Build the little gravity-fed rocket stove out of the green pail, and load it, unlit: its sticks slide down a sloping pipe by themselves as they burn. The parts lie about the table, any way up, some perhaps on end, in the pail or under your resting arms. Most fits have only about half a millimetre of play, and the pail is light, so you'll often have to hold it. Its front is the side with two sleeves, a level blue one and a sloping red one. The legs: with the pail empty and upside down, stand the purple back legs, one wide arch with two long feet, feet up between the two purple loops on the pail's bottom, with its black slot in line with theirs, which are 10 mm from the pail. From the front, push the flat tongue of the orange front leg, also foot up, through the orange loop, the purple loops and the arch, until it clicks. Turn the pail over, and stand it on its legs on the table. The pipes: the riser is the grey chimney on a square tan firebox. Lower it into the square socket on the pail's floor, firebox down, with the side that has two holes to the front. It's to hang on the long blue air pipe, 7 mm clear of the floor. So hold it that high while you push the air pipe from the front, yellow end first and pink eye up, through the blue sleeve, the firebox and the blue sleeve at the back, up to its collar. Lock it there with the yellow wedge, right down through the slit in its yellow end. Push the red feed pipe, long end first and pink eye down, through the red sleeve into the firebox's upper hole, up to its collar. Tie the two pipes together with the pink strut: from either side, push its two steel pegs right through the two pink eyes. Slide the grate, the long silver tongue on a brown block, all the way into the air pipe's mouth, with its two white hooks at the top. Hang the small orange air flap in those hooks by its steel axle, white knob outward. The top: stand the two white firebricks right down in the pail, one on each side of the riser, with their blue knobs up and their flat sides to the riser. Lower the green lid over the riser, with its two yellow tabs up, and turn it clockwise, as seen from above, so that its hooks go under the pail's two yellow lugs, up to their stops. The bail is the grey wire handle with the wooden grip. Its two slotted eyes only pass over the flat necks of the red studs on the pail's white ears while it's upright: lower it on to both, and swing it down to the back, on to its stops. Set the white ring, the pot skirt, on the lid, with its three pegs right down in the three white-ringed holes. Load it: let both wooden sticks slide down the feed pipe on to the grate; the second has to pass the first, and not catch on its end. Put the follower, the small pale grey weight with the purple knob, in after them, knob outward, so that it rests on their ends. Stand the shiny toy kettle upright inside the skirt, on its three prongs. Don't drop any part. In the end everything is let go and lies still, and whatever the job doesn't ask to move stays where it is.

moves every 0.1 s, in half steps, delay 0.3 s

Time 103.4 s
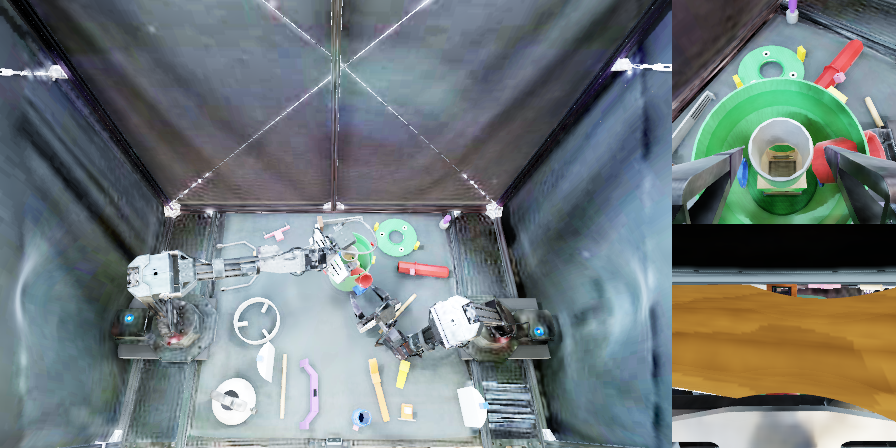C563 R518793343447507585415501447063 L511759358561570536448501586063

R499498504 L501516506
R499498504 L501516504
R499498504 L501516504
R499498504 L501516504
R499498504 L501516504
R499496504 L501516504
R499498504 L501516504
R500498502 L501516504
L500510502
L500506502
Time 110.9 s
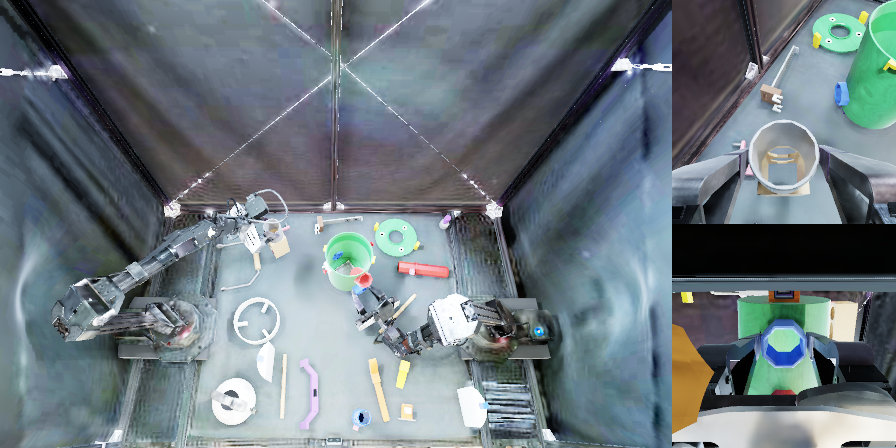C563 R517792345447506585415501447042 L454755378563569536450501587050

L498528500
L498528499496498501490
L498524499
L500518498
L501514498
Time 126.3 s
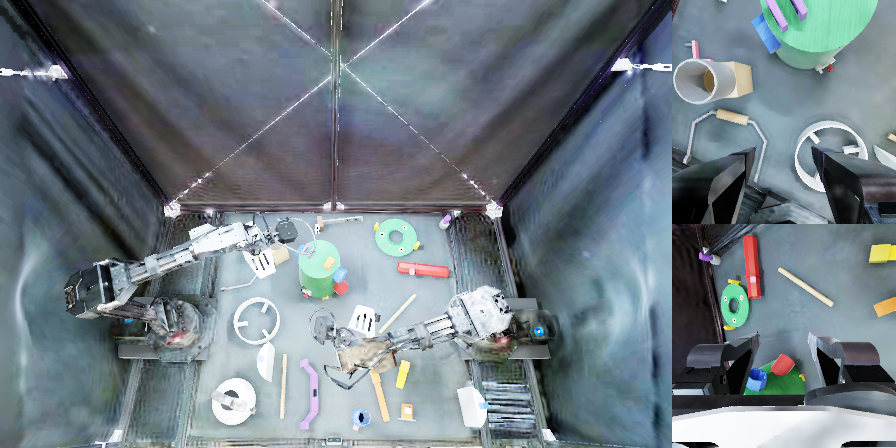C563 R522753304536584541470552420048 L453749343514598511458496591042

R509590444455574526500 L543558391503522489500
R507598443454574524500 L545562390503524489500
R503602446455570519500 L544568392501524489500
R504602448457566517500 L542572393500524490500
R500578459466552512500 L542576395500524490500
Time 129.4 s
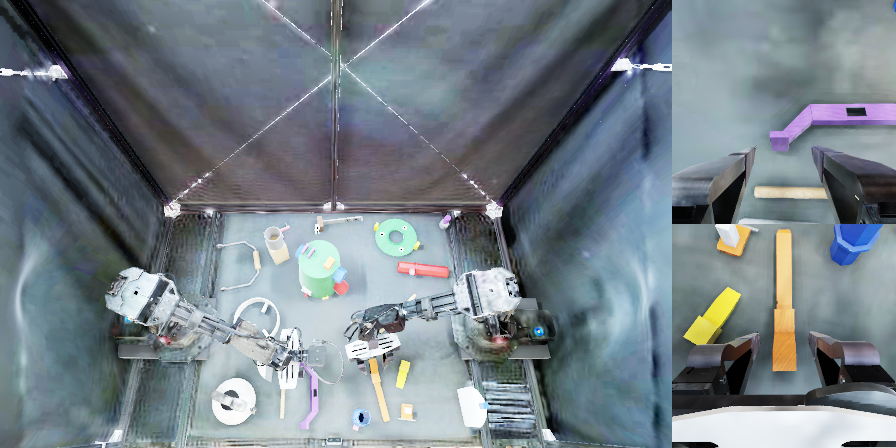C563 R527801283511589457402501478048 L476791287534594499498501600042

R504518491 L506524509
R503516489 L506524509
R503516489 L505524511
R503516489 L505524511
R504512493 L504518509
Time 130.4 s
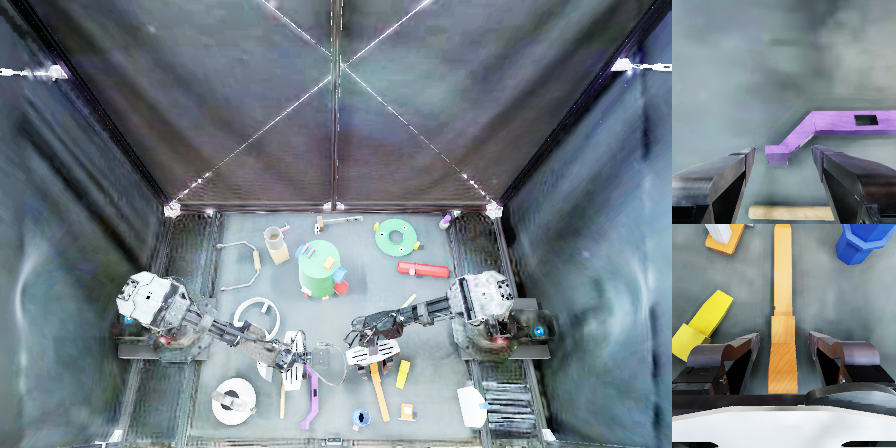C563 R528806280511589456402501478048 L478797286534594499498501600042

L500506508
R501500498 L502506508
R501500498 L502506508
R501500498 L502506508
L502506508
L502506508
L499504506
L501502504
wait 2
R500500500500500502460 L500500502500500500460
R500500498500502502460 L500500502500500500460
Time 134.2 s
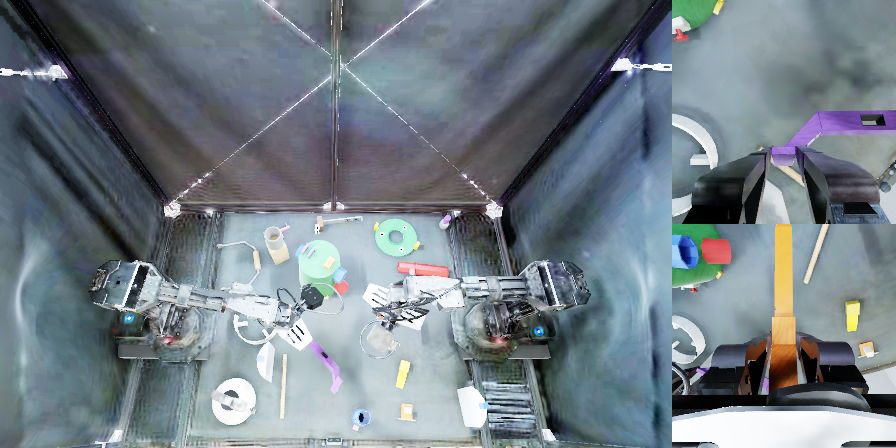C563 R528747310482598500589516458021 L474767304523597494429521567016

R503528553549412506490 L484414578447408501490
R503540553550414504490 L484422578446412497490
R504552550550420502490 L485436580443414495490
R503560547548424501490 L485444582443416493490
R501554537539442499490 L485460582442422492490
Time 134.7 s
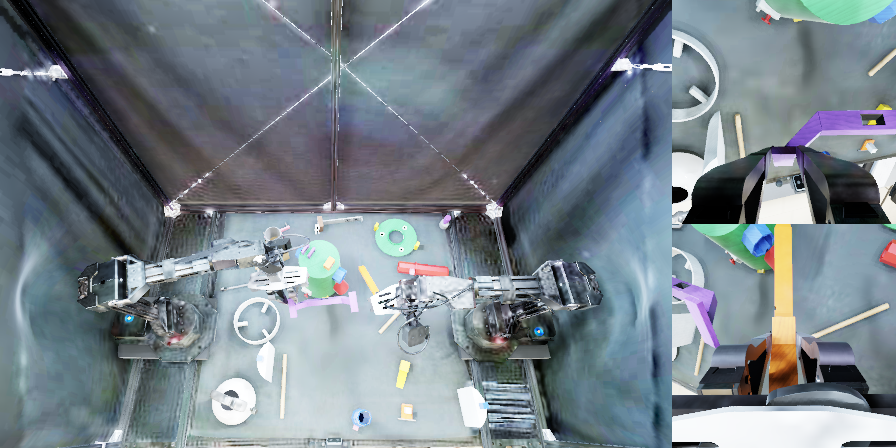C563 R529749320470594515590523538021 L470749323528593477404526489016

R500546533531458499490 L484474576444428489490
R489534531520474497490 L487490557454446491490
R478524534514482499490 L492496541465460490490
R482516527508492498490 L496512524475476492490
R492510516 L498526517482482494490
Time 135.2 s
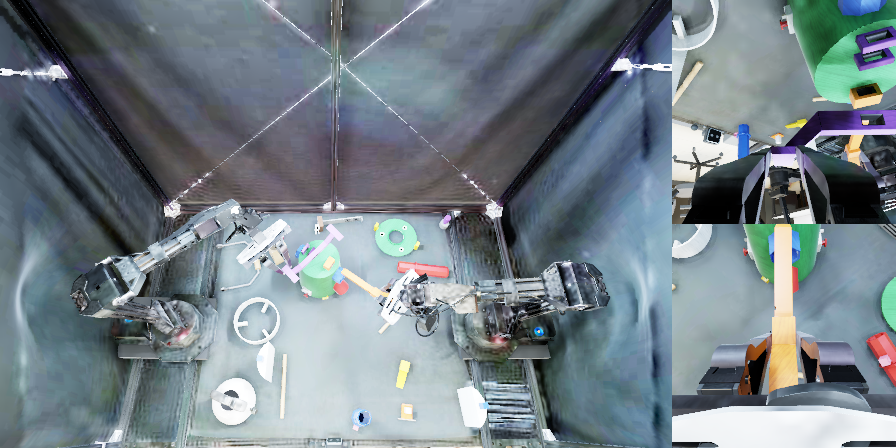C563 R529760328460588525559504581021 L466741342550579465432510427016

R498506509 L500520508489490497490
R498506507 L502510500493496498490
R498506507 L503502497
R499504506 L503500497
R499504506 L503500495
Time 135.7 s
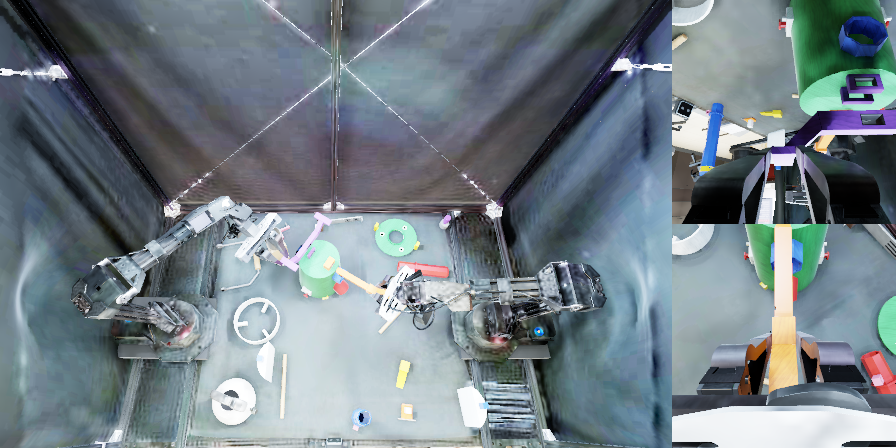C563 R527762331459587526554500584021 L465744348559572464447501415016

R499504506 L503500495
R499504506 L503500497
R499504506 L503500495
R499504506 L503500495
R499504506 L503500495
R499504506 L503498495
R499502504 L503498495
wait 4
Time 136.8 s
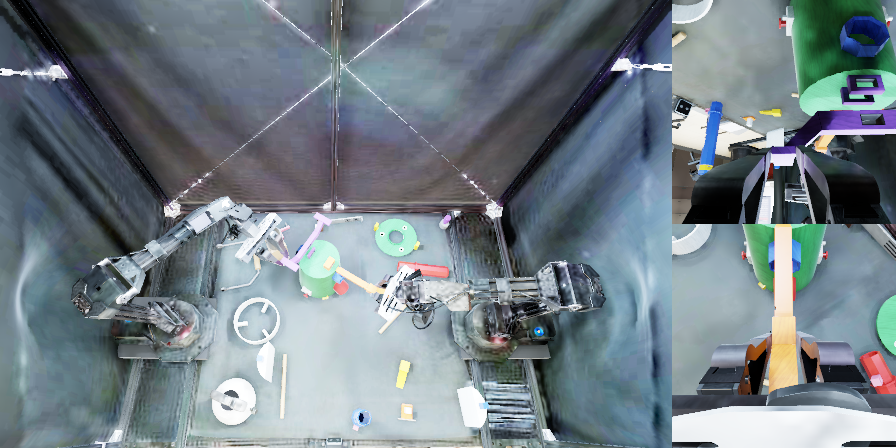C563 R527763331460587527554499584021 L465744348560572464447501415016

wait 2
L500506500
L500512500
L500516500501500498490
L500518500
L500514502
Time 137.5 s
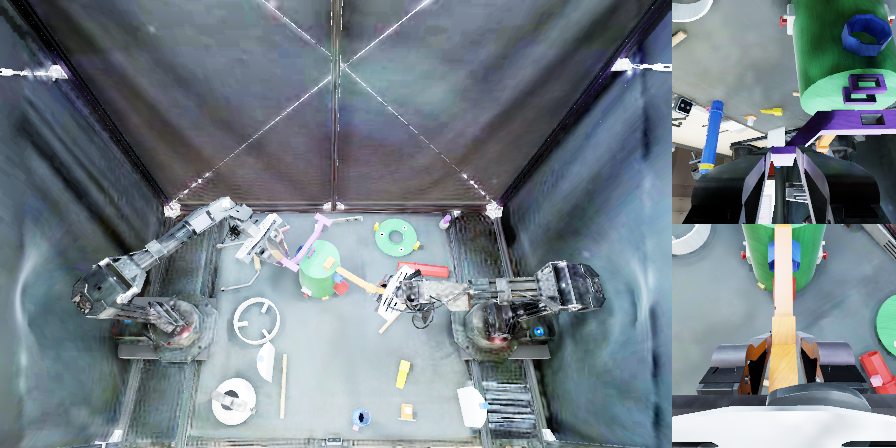C563 R527763332460588527554499584021 L465745347560571463447501415016

L500506502
hold
hold
hold
L501500504502498500490
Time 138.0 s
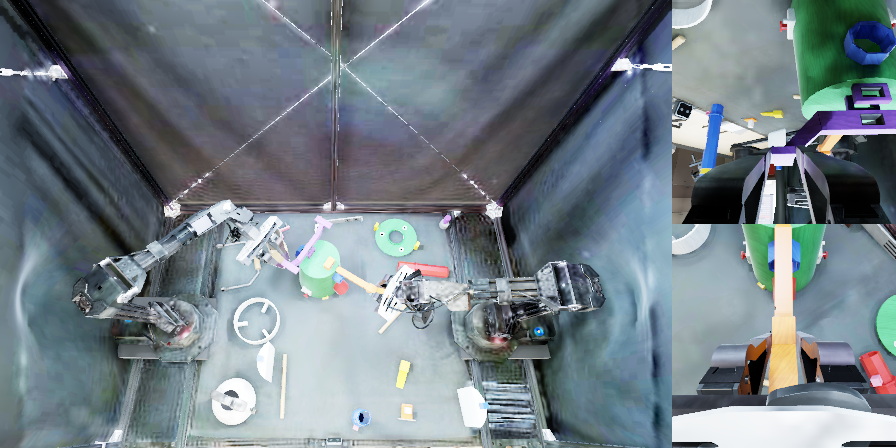C563 R527763332460588527554499584021 L465748347560571463446502416016

L501502504
hold
hold
hold
hold
L500506500
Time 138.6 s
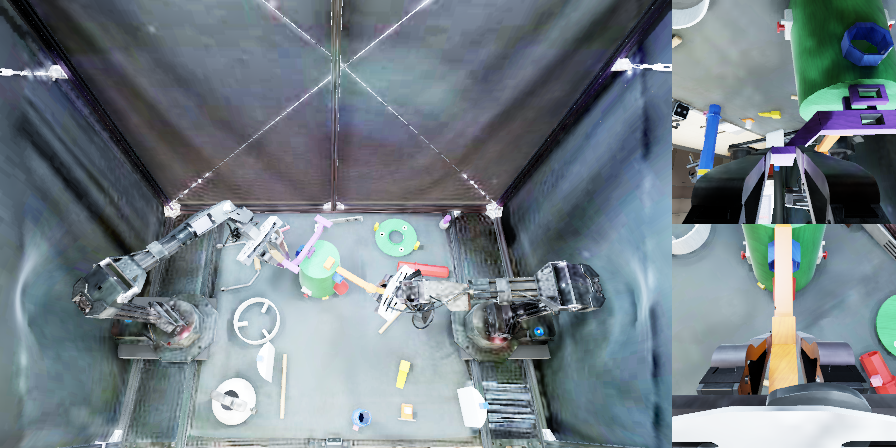C563 R527763332460588527554499584021 L465748348561571464447502415016

L500512500
L500518500
L500518500
L500516498
L500516500
L500516500
L500518500
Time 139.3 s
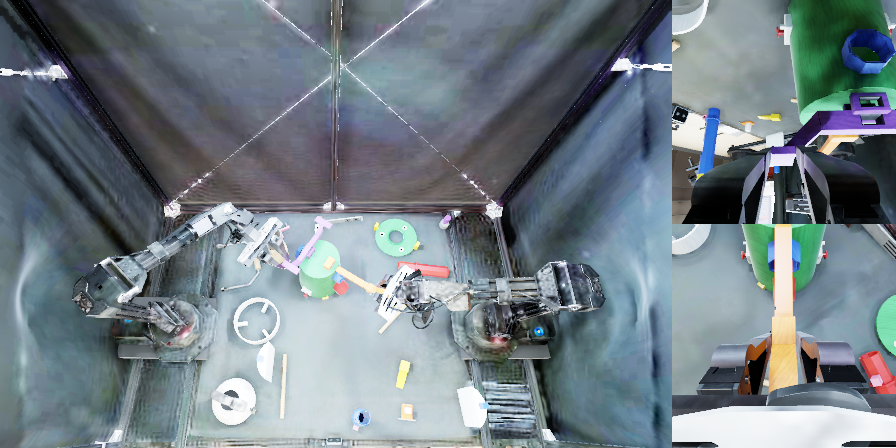C563 R527763332460588527554499584021 L465751348561571465447503415016

L500516500
L500512500
L500506500
hold
hold
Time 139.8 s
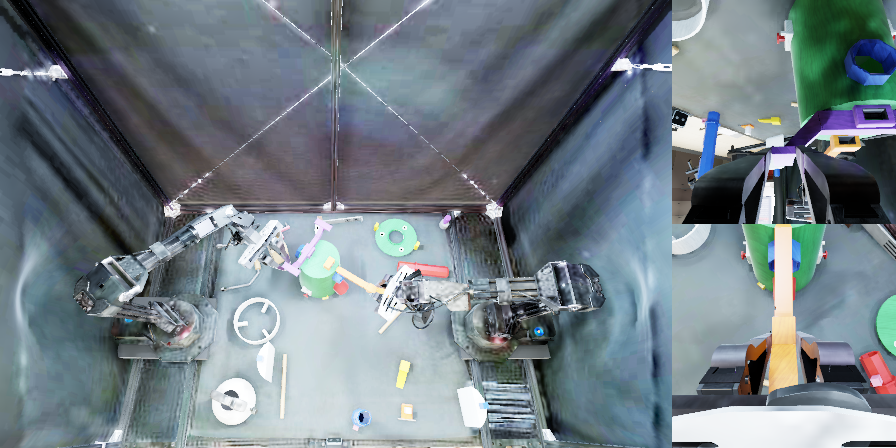C563 R527763332460588527554499584021 L465754347561571465447503415016

L500502500500500500519
L500502500500500500519
L500502500500500500515
hold
hold
hold
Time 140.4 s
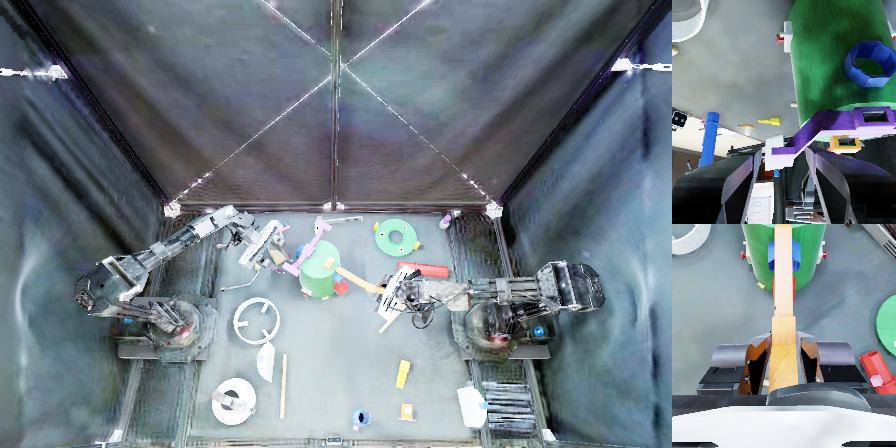C563 R527763332460588527554499584021 L465754348561571465447503415033

hold
L485486506
L473470515
L470446530515518502500
L475424541532538503500
L500438543547562505505
L521462544554576509505
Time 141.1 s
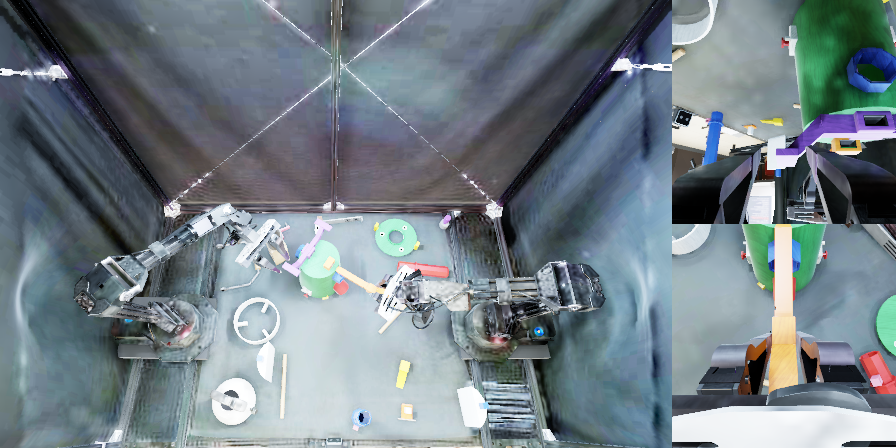C563 R527763332460588527554499584021 L461752350559572463445503417033

L540484544559584512500
L549496541559586512500
L556504544557588513500
L559510547557588513500
L563510546555584515500
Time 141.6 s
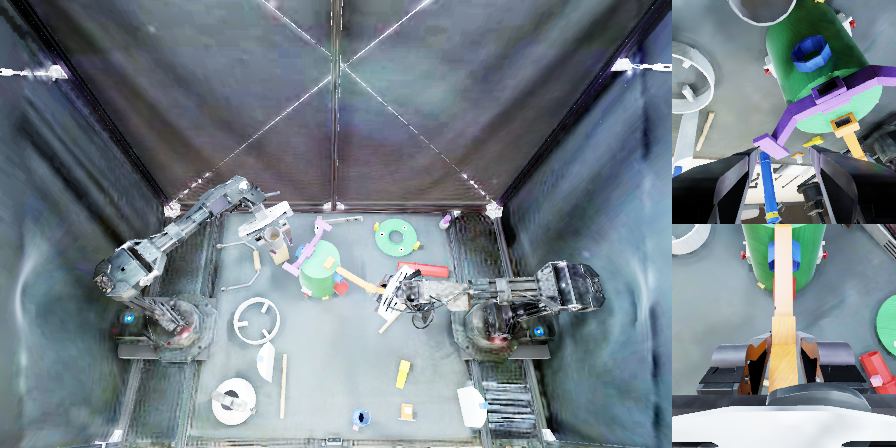C563 R527763332460588527554499584021 L464745358536586465412520458038

L566510543553580516500
L555500532542564512500
L545492522531546509500
L536486520526536506500
L533484519526534506500
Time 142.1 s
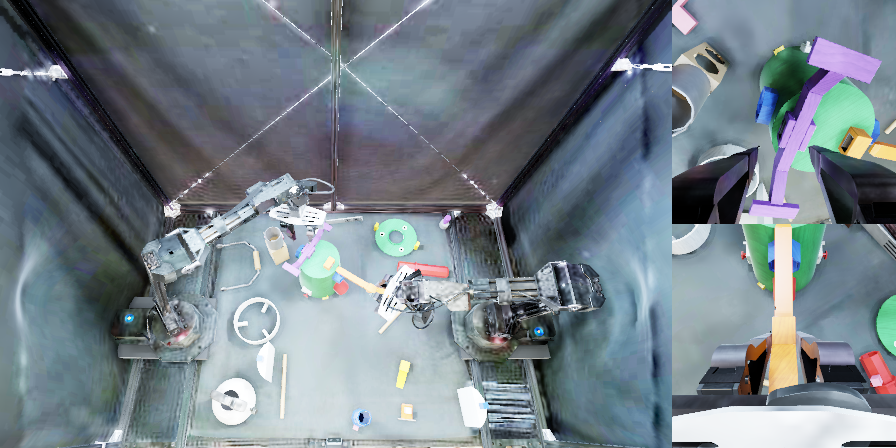C563 R527763332460588527554499584021 L478752367506599487406511534038

L523480511519522502500
L516478504512510499500
L507476504507502496500
L503478505507500496500
L503478503505500495500
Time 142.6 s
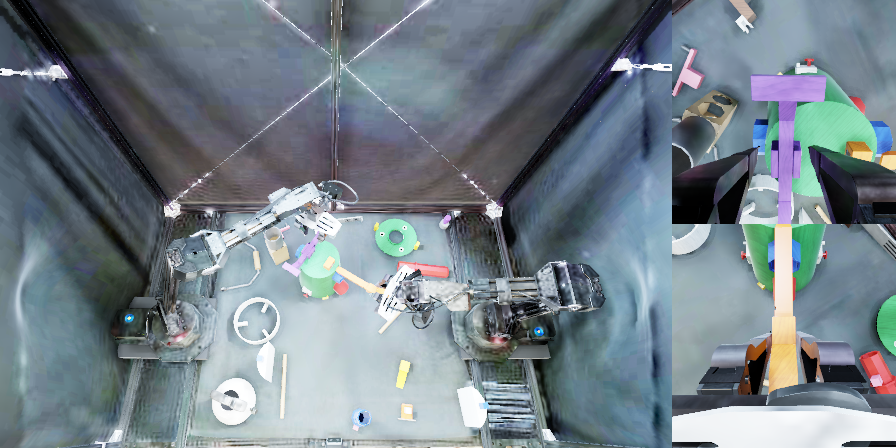C563 R527763332460588527554499584021 L484753369499600498415500553038

L503478503505502495500
L503478503505502495500
L503478503505500495500
L503478503505500495500
L503478503505500495500
L503478503505500495500
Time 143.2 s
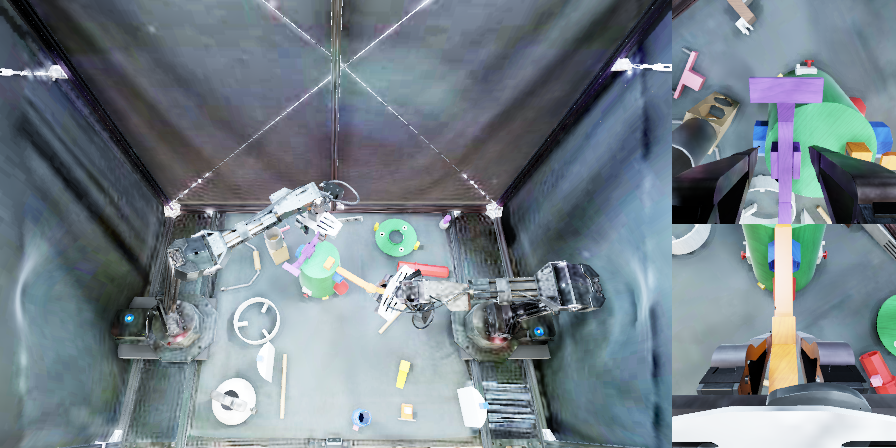C563 R527763332460588527554499584021 L484753370499600498416500553038

L503478503505500495500
L503478503505500495500
L503480503505500495500
L500482502505500497500
L500486500
L500486500
L501486498
L501486498
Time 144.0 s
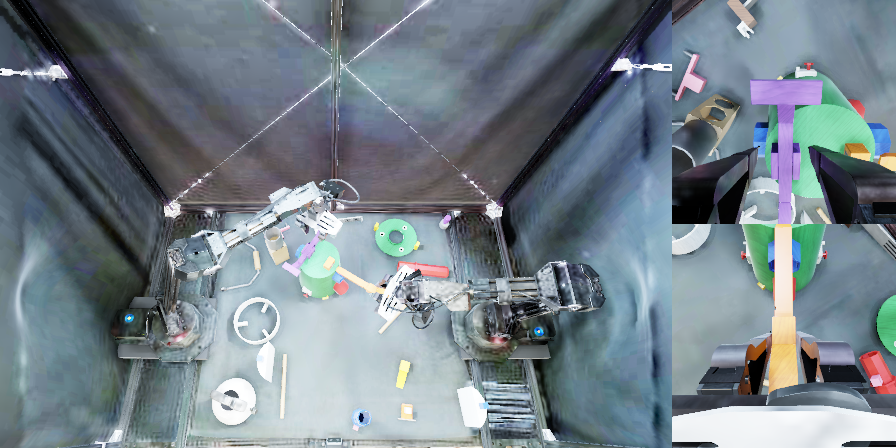C563 R527763332460588527554499584021 L484752370499600499415500553038

L501486498
L501486498
L501486498
L501486498
L502490500
L500494500
L500496498
L500496498
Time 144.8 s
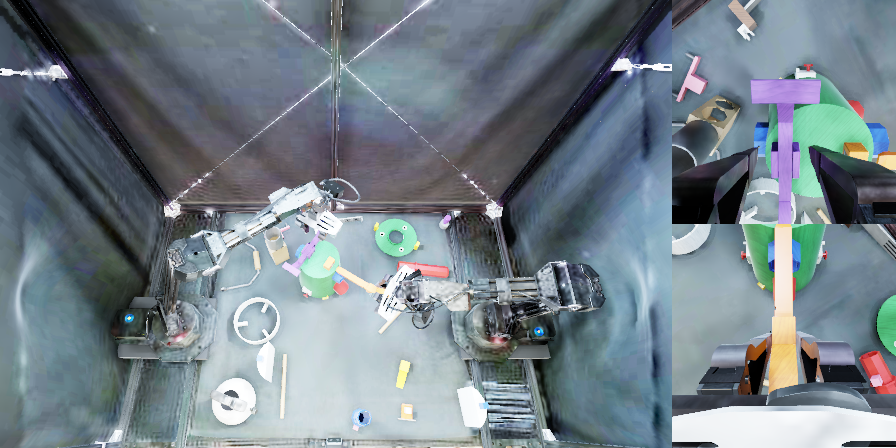C563 R527763332460588527554499584021 L484751370500600500416500554038

L500496498
L500496498
L500496498
hold
hold
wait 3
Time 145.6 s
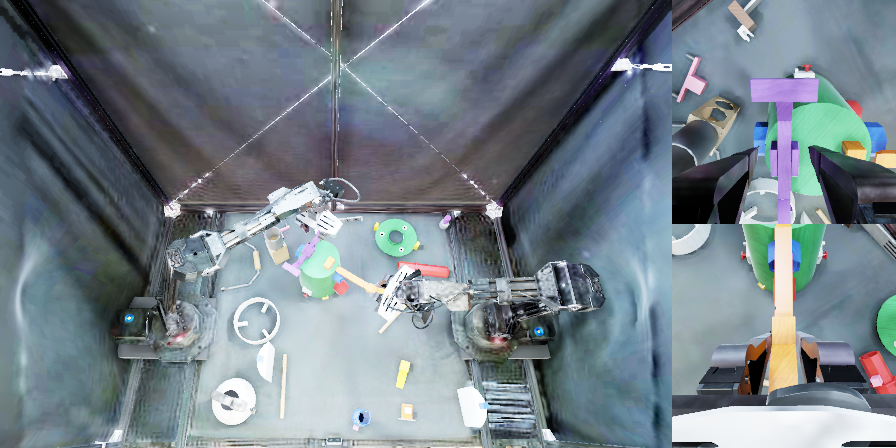C563 R527763332460587527554499584021 L485750370501600501416500554038

L500518502
L500532502
L498542500
L496530499
L496526499
L496524499
L496526499
L496524499
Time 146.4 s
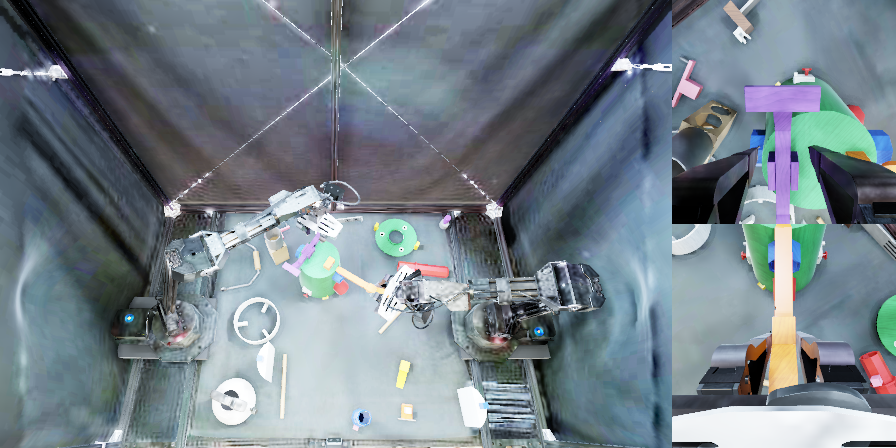C563 R527763332460587527554499584021 L485755370502600501416501554038

L496524499
L496524499
L496522499
L496516499
L496510499
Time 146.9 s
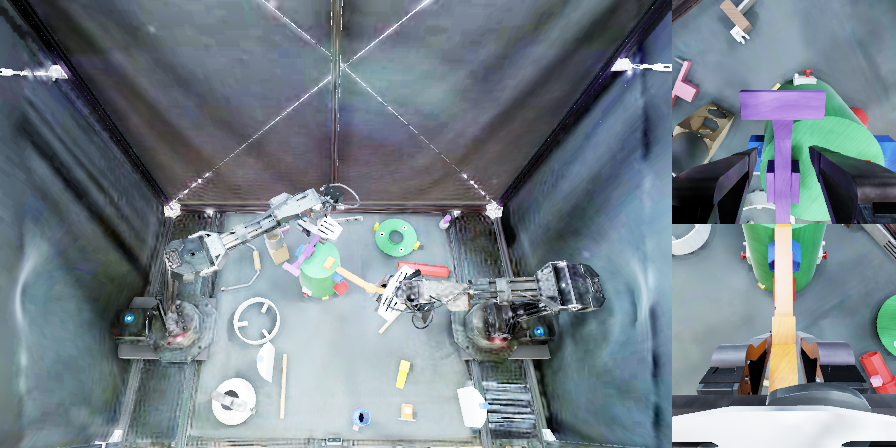C563 R527763332460587527554499584021 L485759370502600501416501554038

L495508497
L496508499
L496508499
L495508497
L495508497
L495508497
L496506499
L496506499
L496506499
L496506499
L498504499
L498504499
L498504499
L498504499
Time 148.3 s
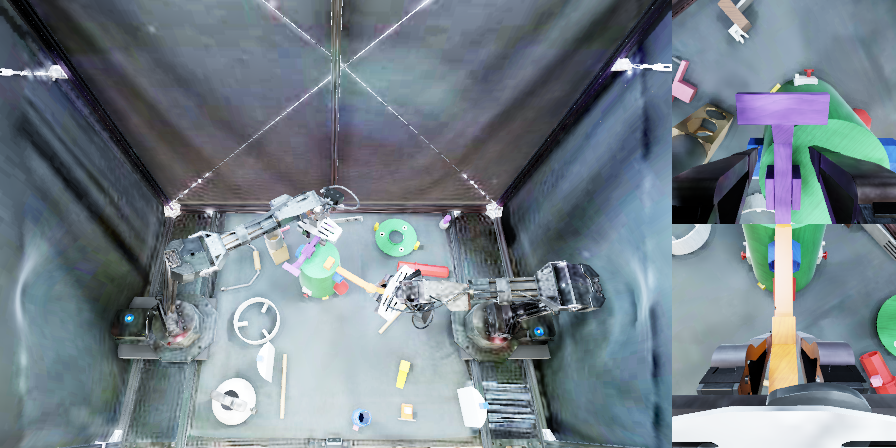C563 R527763332460587527554499584021 L485761370502600501416501554038

L498504499
L498504499
L498504499
L498504499
L498504499
L498504499
L498504499
L498504499
L498504499
L498504499500500500462
L498504499500500500462
L498504499499500502476
L498504499499500502488
L498504499499500502488
L499504502500500500488
L499504502
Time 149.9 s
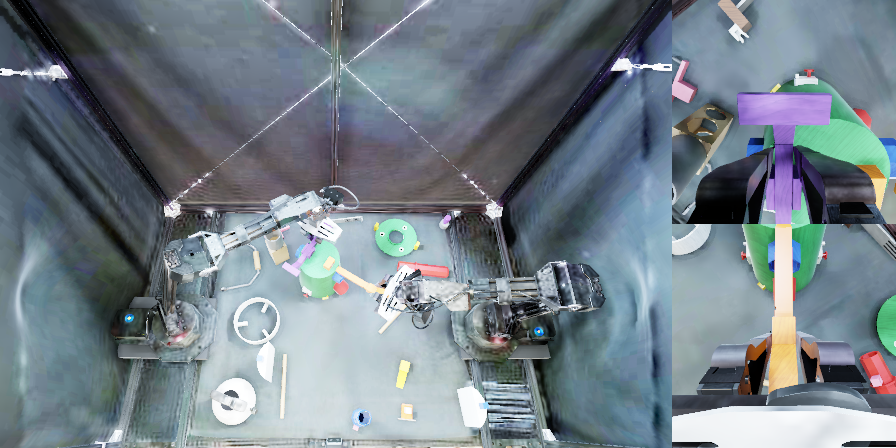C563 R527763332460587527554499584021 L485761370502600501416501554013

L500504500
L498504499
L496504499
L498504500
L498504500
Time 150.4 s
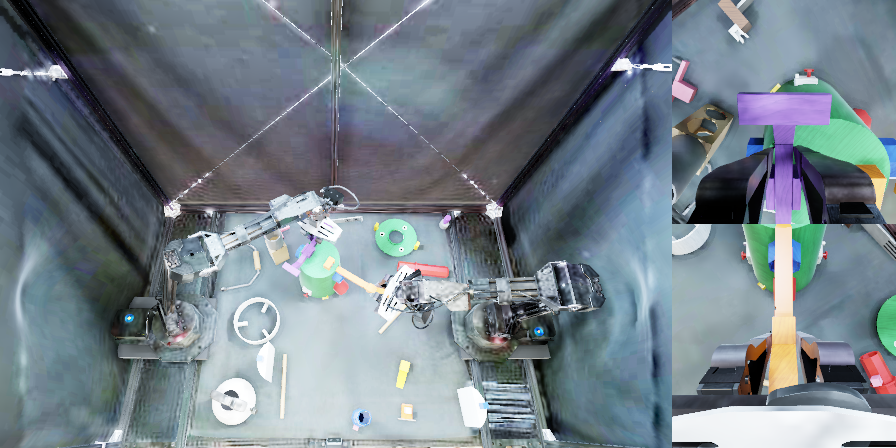C563 R527763332460588527554499584021 L485761370502600501416501554013

L498504500
L498504500
L498504500
L498504499
R495500503 L498504499
R489498507499500502490
R486500510497500505490
R487500514
R492498508
R495498505
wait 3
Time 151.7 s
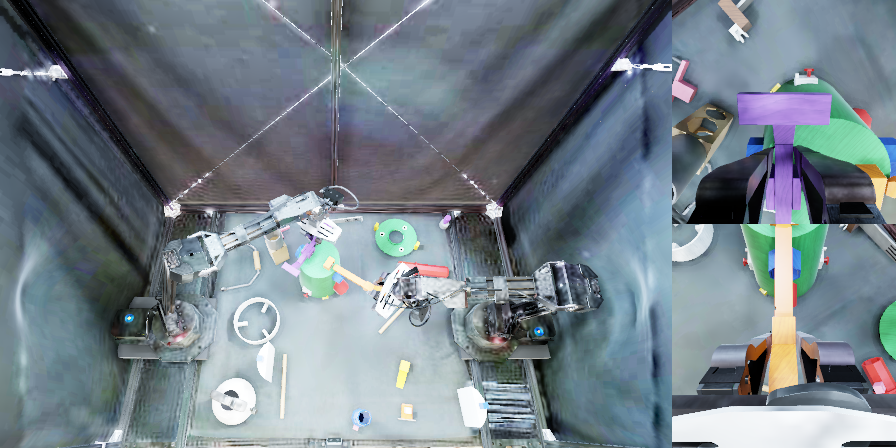C563 R525763333458587526554501584021 L485761370502600501416501554013

hold
R492500508
R485500514
R478498518
R474500519
R468500520
R465500523
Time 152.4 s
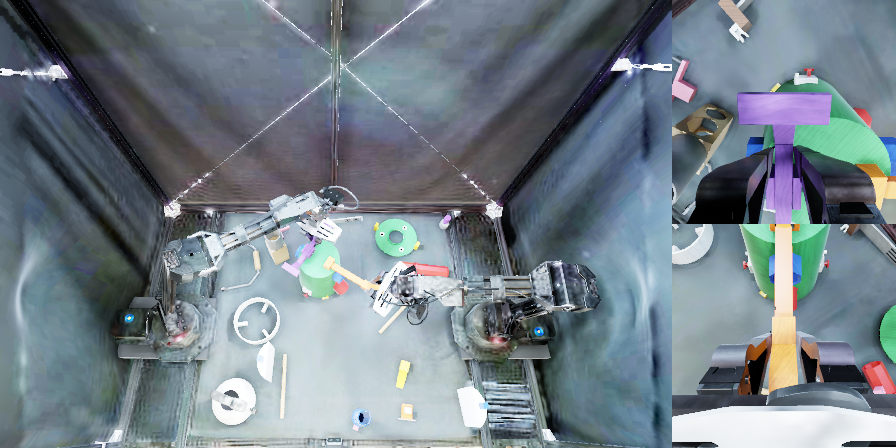C563 R523763335458587526554501584021 L485761370502600501416501554013

R475498514
R477498514
R479498514
R479498514
R484498510
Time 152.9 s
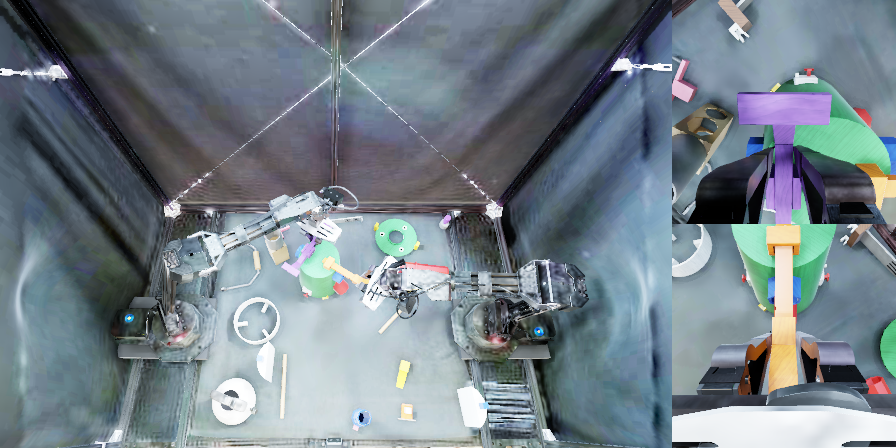C563 R516763339458587526554501584021 L485761370502600501416501554013

R486498510
R486498510
R485498508
R486498510
R486498510
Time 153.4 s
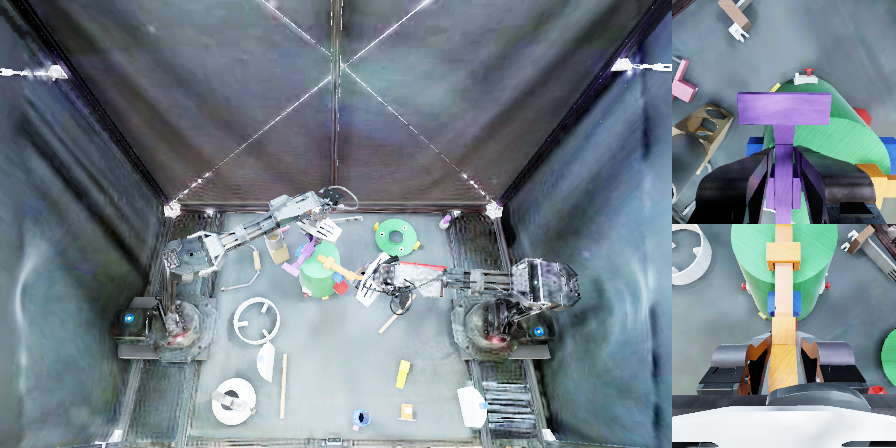C563 R513763341458587526554501584021 L485761370502600501416501554013

R491498506
R496498501
hold
hold
hold
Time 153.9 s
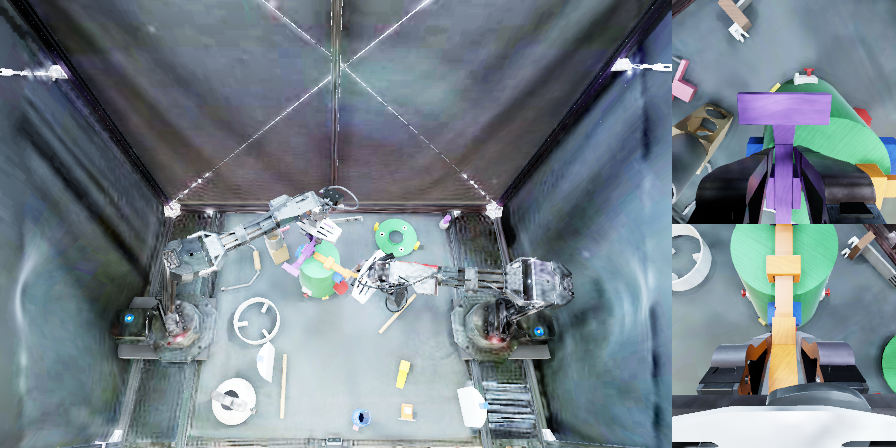C563 R510763343458587526554501584021 L485761370502600501416501554013

R487498507498500499490 L504500499
R473498517 L505502497
R479498514 L505502497
R478498512 L507502496
R477498514 L509502496
R475500516 L511500495
R482498513 L513502495
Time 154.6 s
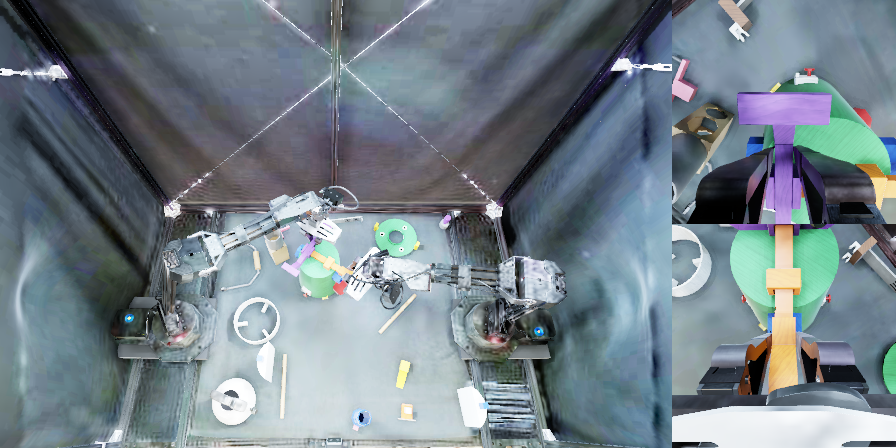C563 R507763345459588525554502584021 L484761370501600501416500554013

R486500512 L517502492
R486500512 L517500492
R485498514 L518502491
R485498514 L518502489
R484500512 L520500489
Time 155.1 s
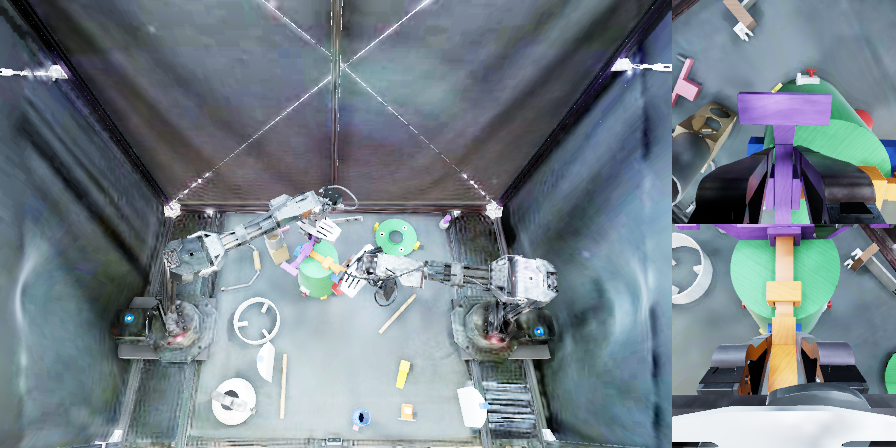C563 R503763347459588525554502584021 L484761371500600502416499554013

R490498509 L520500489
R495498505 L520502489
R499500504 L520502489
L520502489
L520500489
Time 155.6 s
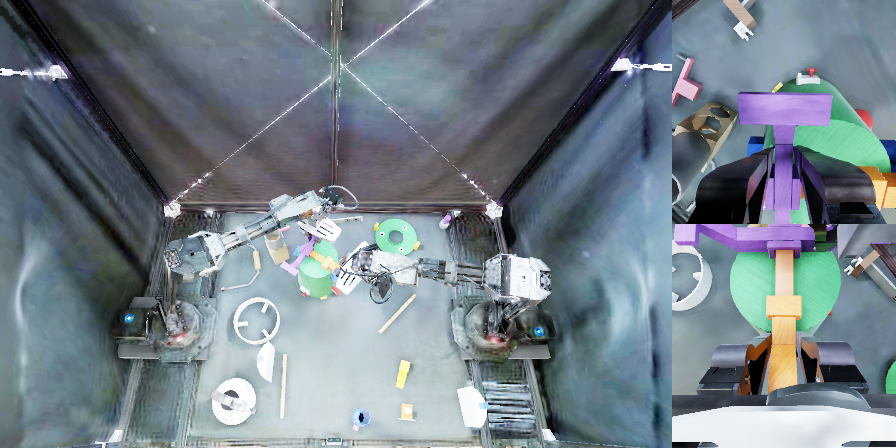C563 R500763349459588525554502584021 L484761371500600501415499553013

L520500489
L520502489
L520502489
L520502489
L520502489
L520502489
L520502489
L520502489
L513500493
L503500497500500500490
R500498500500500498519 L505498497500500500519
R500500500500500498519 L507498496500500498519
R500498500500500498516 L507500496500500498515
R499498496 L508498498
R499498494 L506498499
R499498494 L506498499
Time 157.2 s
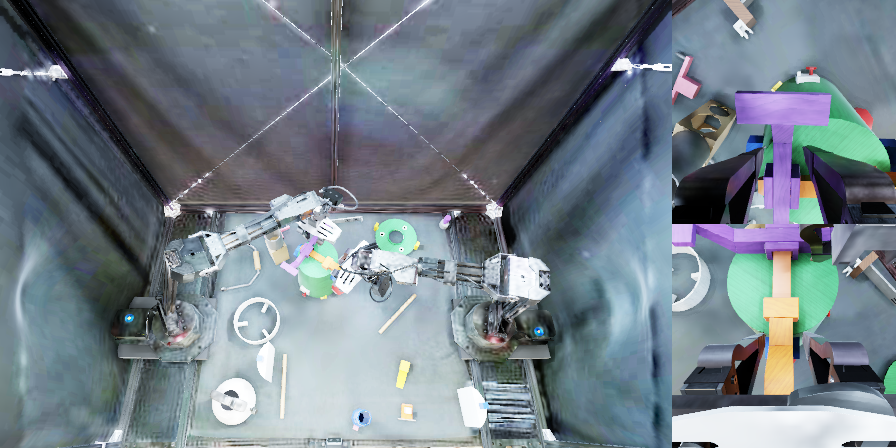C563 R500763349459588525554501584037 L484761370500600501415499553030

R499496494 L506498499
R507478488 L506478499
R516458482 L506458499
R523422470505502503500 L496422499
R525388459513502509500 L482398500503498495500
R520412448538502511525 L446404505504494493500
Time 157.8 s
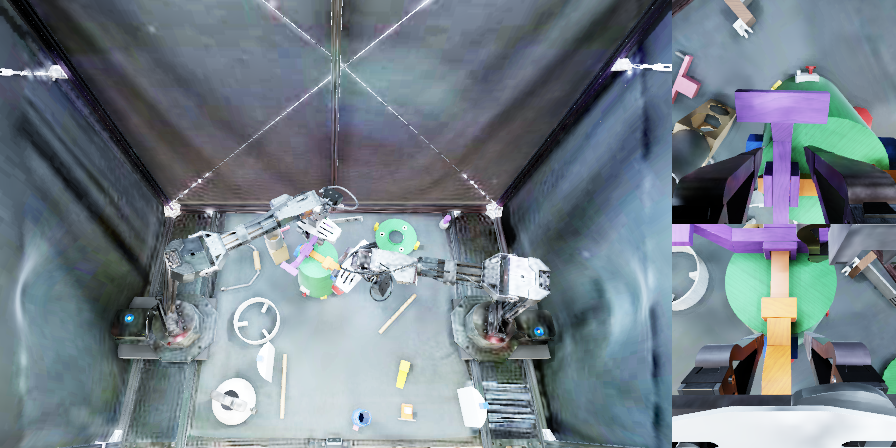C563 R501763350460588525554501584038 L484760370499600500415499553031

R515448445558504510525 L414414511507490488500
R540512461569506506515 L391424517509486485500
R566556482573510503500 L383440517507486488500
R564574507569510520500 L384448512508488490500
R546572518564504536500 L385452510506488492500
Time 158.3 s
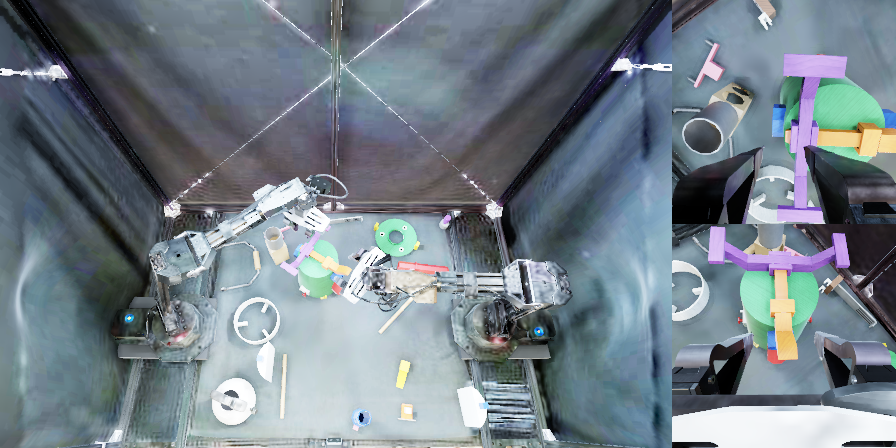C563 R506749343457577547559485579061 L474744370501600501413500550031

R517564512552488551500 L385452510508488492500
R499558504541476558500 L383456510508486492500
R484548494528466557500 L424470508505490495500
R479540489520462555500 L466486504
R481528490511466543500 L496498499
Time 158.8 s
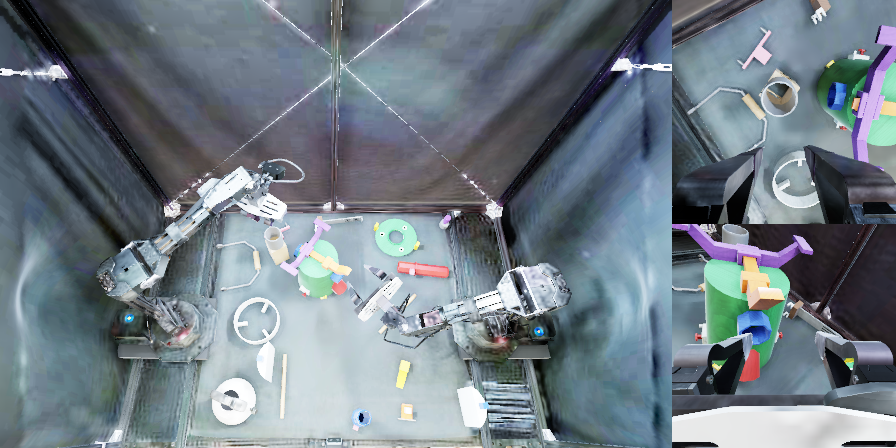C563 R514765345444533576573477564062 L446732373507599507409504540031

R485522491506472532500
R489518488502474524500
R489516488500476525500
R496510493502484516500
R503504495502492508500
